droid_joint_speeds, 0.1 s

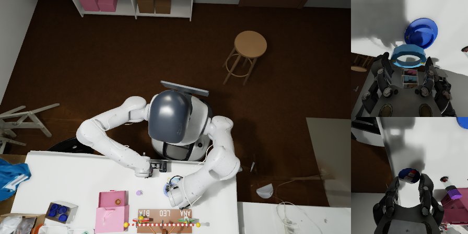R joints -133 61 140 -122 6 -24 58, 297 -111 51, 0 0 -100, 97 25 0, 55. L joints -58 -87 63 -102 -132 40 -28, 340 72 67, -17 -14 -97, 58 -81 2, 86. Camera 328 77 1340, -31 -8 -95, -25 97 0

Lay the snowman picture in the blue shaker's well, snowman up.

[-0.05, 0.12, 0.07, 0.11, -0.18, -0.35, -0.06, 0.88, -0.25, 0.28, 0.13, -0.33, 0.22, -0.06, -0.07, 0.61]
